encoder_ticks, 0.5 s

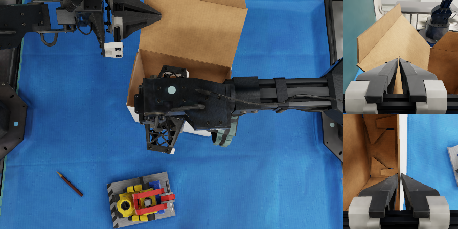R joints 3 32 -33 -5 99 -167, -5 11 190, 8 -14 -99, -98 17 -11, 2. L joints 36 -6 45 -132 43 144, 171 50 264, 8 -99 -9, -100 -9 1, 0. Camera -129 24 789, 20 -2 -98, 1 -100 2
2084,2417,1668,1995,3180,147,2,2455,1980,2556,543,2535,3684,0

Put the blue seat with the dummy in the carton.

2077,2421,1662,2003,3178,139,26,2506,1814,2645,715,2509,3510,14
